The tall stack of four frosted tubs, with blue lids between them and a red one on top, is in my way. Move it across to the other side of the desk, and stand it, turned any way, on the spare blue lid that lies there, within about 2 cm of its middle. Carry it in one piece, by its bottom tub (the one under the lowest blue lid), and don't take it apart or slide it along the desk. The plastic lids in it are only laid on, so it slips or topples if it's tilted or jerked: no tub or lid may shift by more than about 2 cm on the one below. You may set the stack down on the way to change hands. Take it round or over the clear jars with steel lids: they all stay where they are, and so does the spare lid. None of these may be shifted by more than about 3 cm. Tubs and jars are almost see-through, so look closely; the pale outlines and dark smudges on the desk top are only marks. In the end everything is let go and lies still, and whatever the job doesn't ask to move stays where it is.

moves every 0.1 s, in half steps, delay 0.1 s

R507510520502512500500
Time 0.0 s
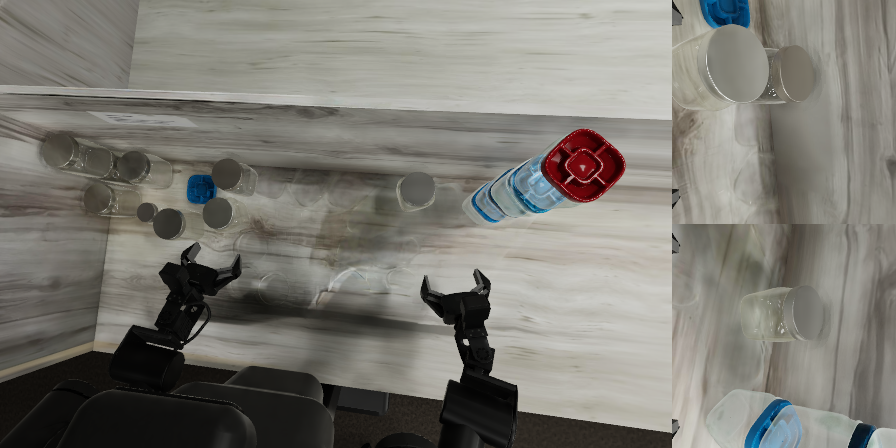C582 R545705239489558581599500514107e522645119 L406703252522556580597500474107e380643128

R515522539506524500500
R513524545510532501500e488528525
R511520539512534501500e489522521
R508518534512532501500
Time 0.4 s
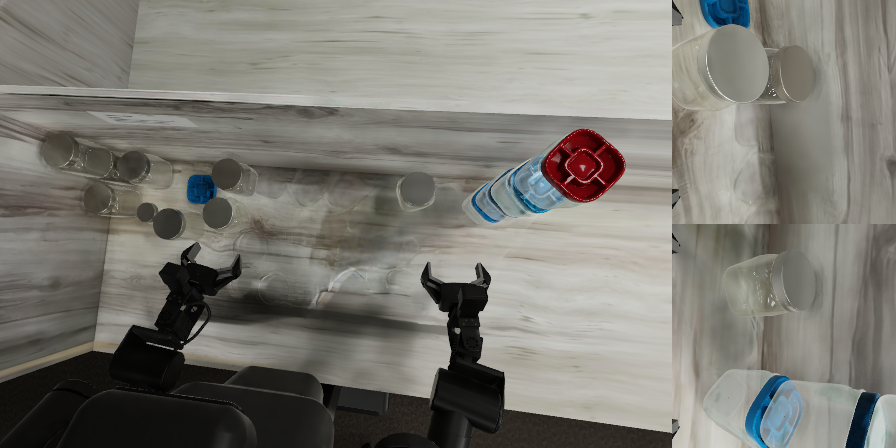C582 R548708245504554584600499496107e518650123 L406703252522556580597500474107e380643128

R508518534514534501500
R510518533514536499500e474526530
R508518534514536499500e488524531
R508518534514532497500
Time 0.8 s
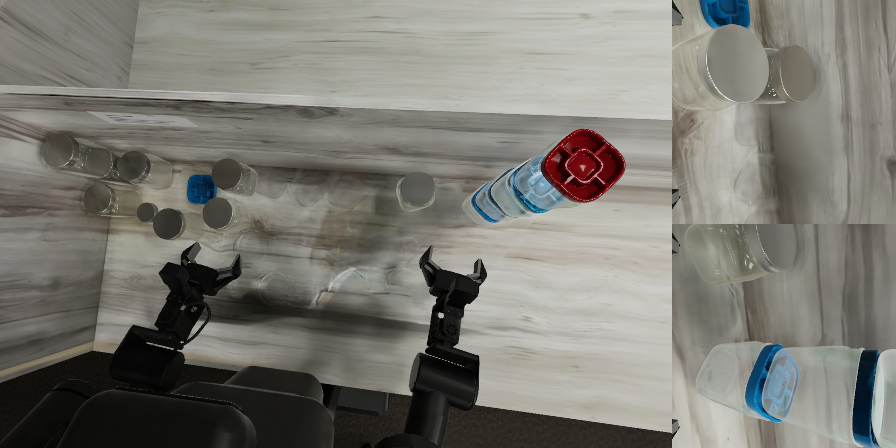C582 R552712252530544585595499467107e512656129 L406703252522556580597500474107e380643128

R508518534514532495500
R510518533514534495500e499530546
R510516533512534495500e509530549
R510514531510530495500
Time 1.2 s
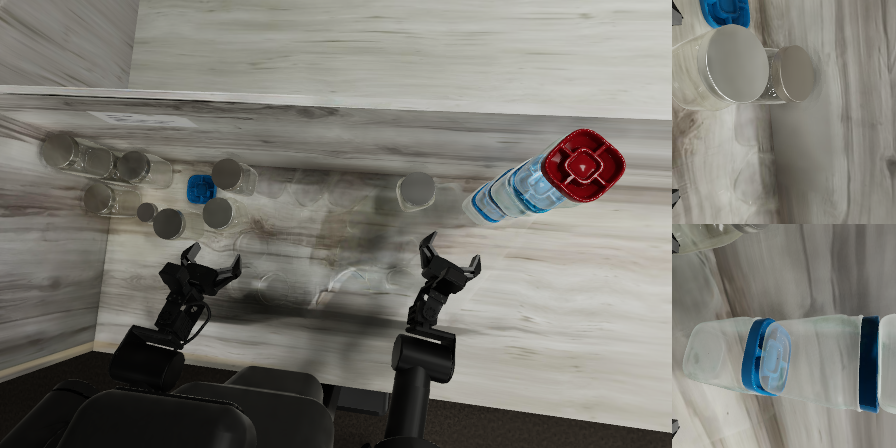C582 R555714257550536579585500447107e510660136 L406703252522556580597500474107e380643128

R510512531510526495500
R512512527506522496500e513522547
R510508525504514498500e526516536
R511504521502508498500
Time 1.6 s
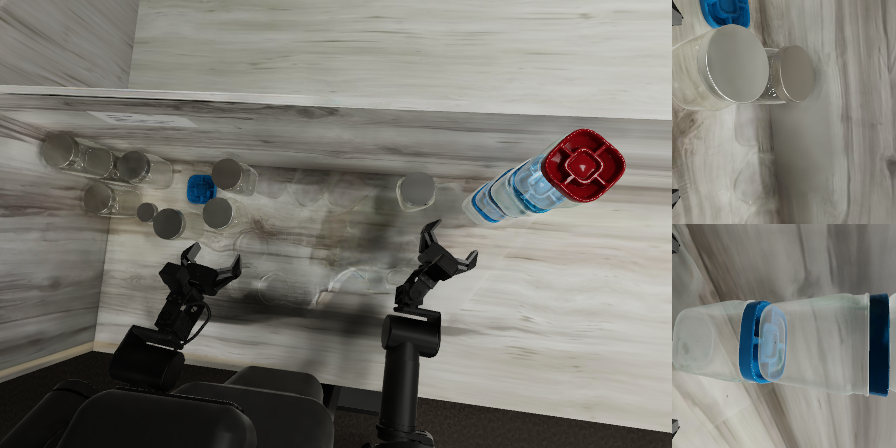C582 R558717262565530570573500432107e511665146 L406703252522556580597500474107e380643128

R509504515502508498500
R509504511502508498500
R507504512502508500500e537506520
R509504511502508500500e549504521
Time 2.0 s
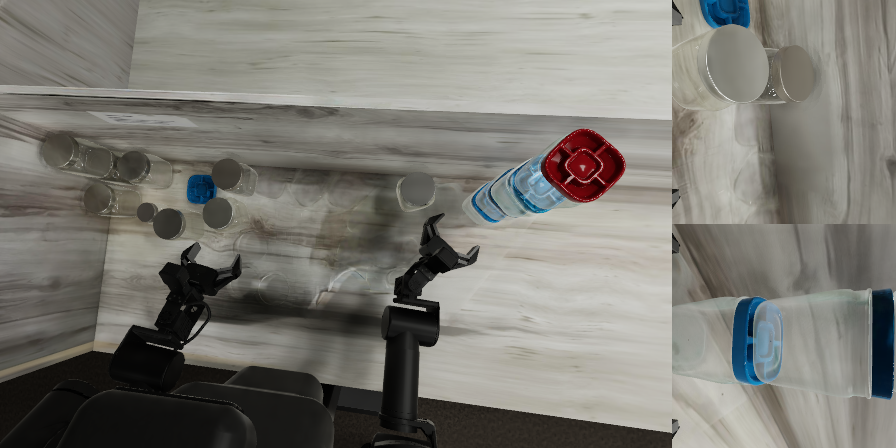C582 R560718264569529566569500428107e513667150 L406703252522556580597500474107e380643128

R507502516500504496500
R503502510
R500500506e520500507
Re520498503
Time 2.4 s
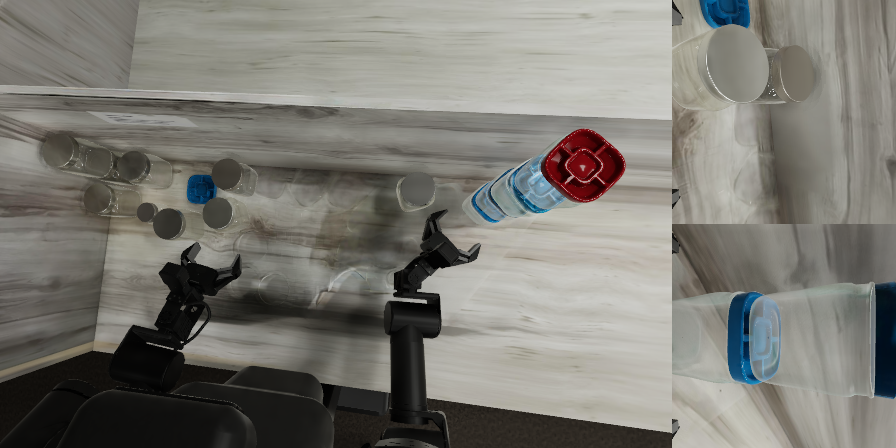C582 R561718266572528564567500425107e518668153 L406703252522556580597500474107e380643128

hold
hold
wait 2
R510500505
R519502513502504500500
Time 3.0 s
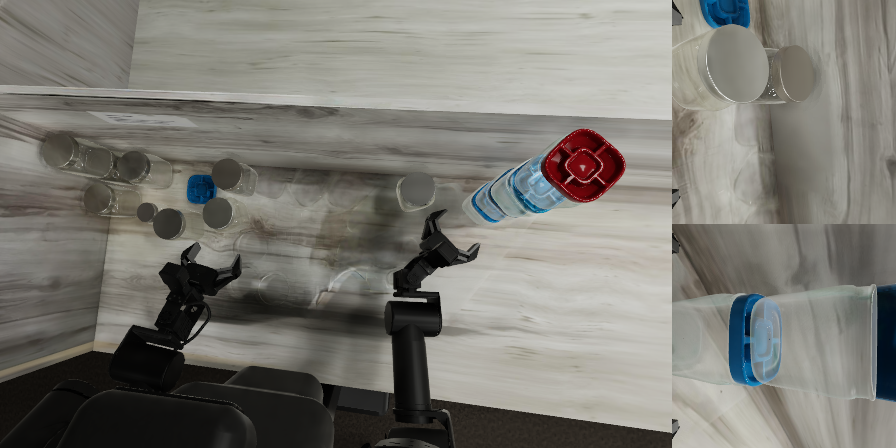C582 R561719266572528564567500426107e521668154 L406703252522556580597500474107e380643128

R534504526
R540508535500504500500e547502547
R540508535e555500546
R534504536
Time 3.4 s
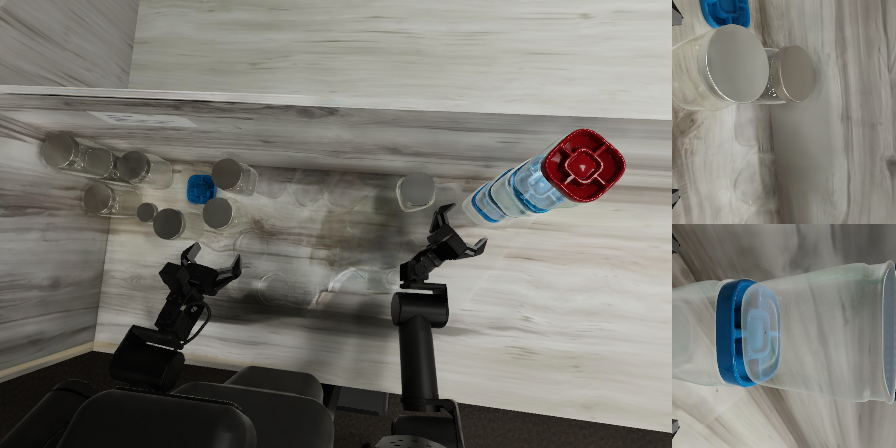C582 R569720272574528562564500423107e525668160 L406703252522556580597500474107e380643128

R524508526
R523508520
R521506517e526496524
R519504515e528496522
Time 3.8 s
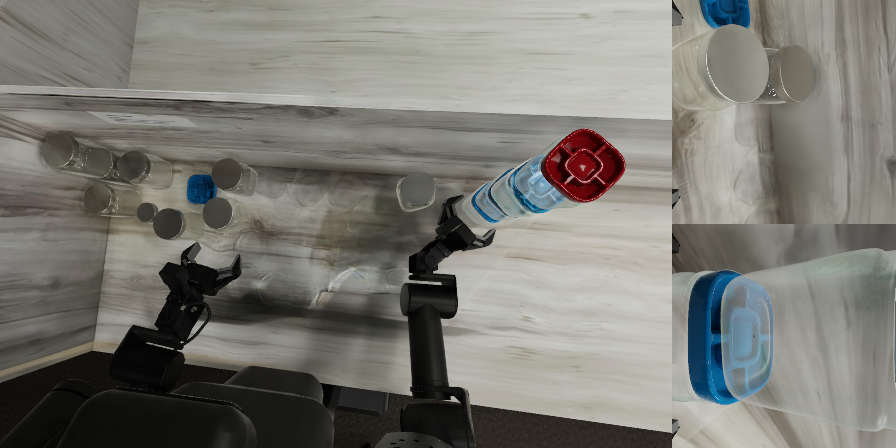C582 R573722276573528562564501423107e529668166 L406703252522556580597500474107e380643128

R513502515
R511502513
R511502511
R511502509
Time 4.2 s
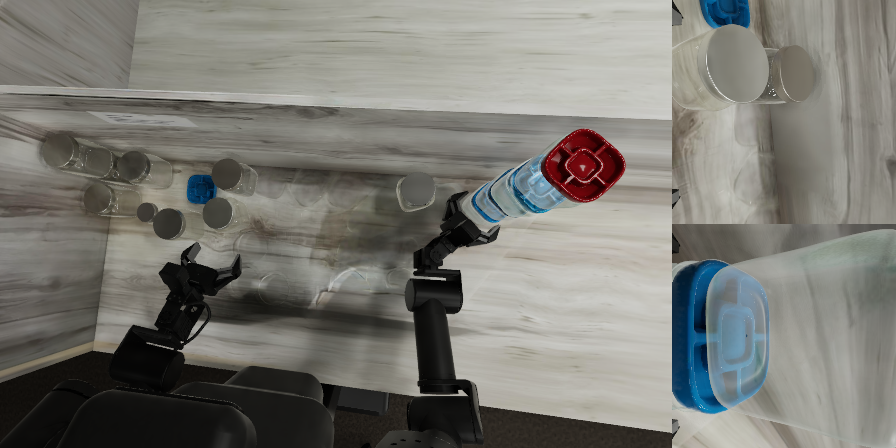C582 R575723278573528562565500424107e532668169 L406703252522556580597500474107e380643128

R513502509
R513502509e517496515
R508500505e519494513
R502498504500500498460
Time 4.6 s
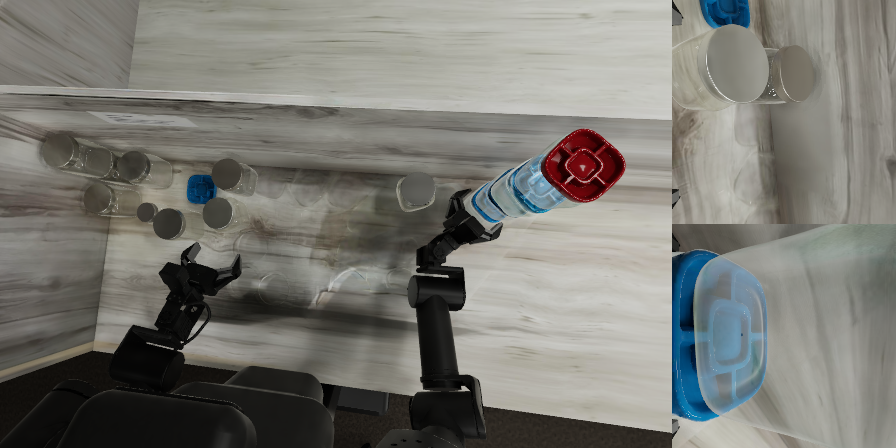C582 R578723280573528562565500424107e533668171 L406703252522556580597500474107e380643128

R500500500500500500460
R500500500500500500460
R500500500500500500460
R500500500500500500460
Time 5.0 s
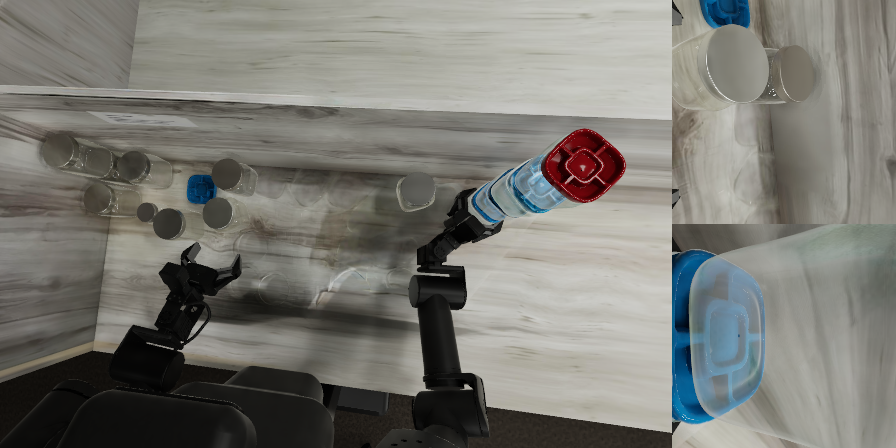C582 R578723280574528562564500423092e534667172 L406703252522556580597500474107e380643128

R500500500500500500460
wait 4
R500490500
R500478500
R493456492502496500490
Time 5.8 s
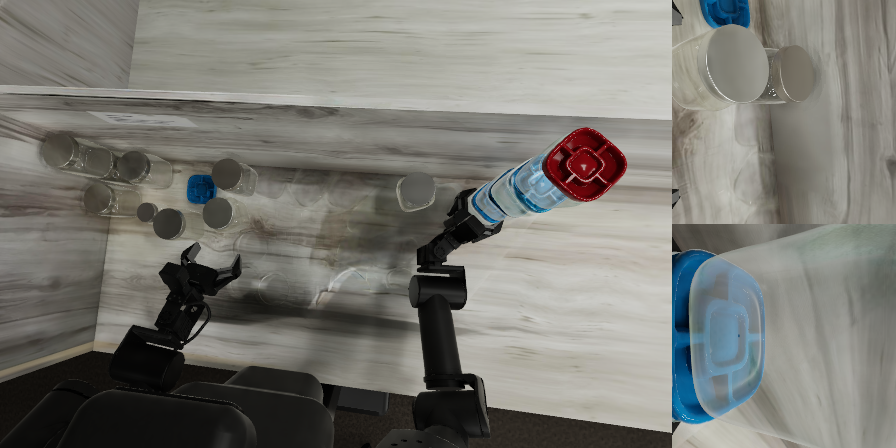C582 R577723280574528562564500423092e535667170 L406703252522556580597500474107e380643128

R487440485502492500490
R478438467500488500490
R469442456500484498490
R461456451500478498490
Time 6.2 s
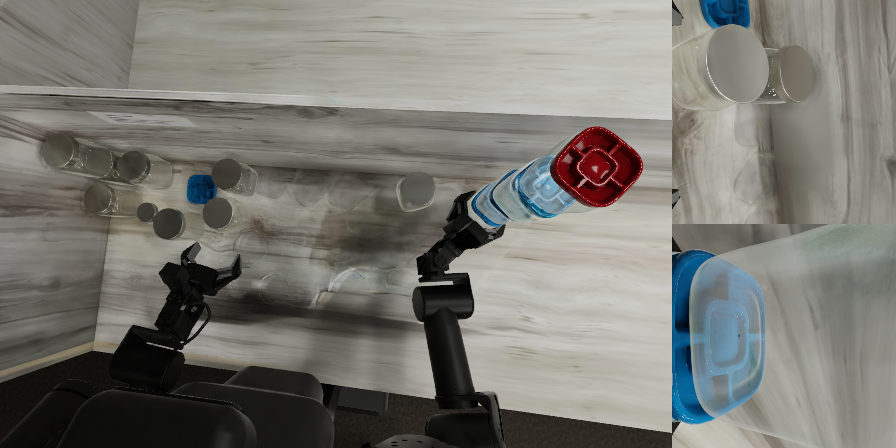C582 R573712276569528566569500428092e541663161 L406703252522556580597500474107e380643128

R455466451500474500490
R455468451500474500490
R453472453500472498490
R447478455500470498490
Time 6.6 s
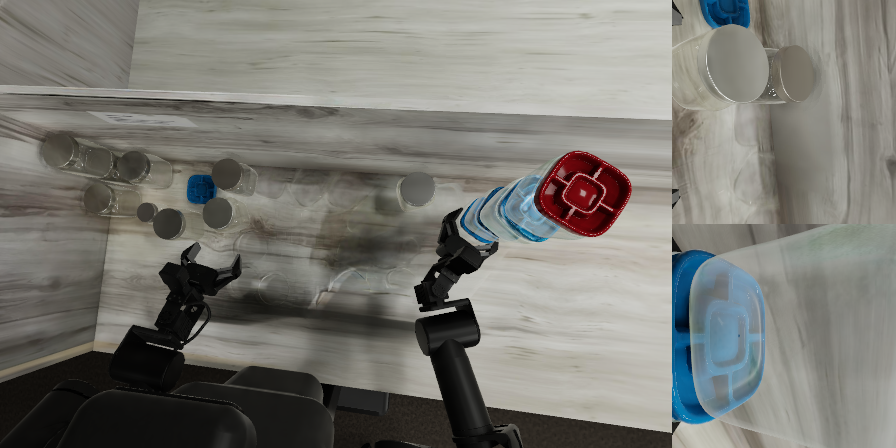C582 R563705266554528579582500443092e548654146 L406703252522556580597500474107e380643128

R443484458500470500490e517460451
R437488460500470500490e511464457
R437490462500472500490
R436492468502470500490
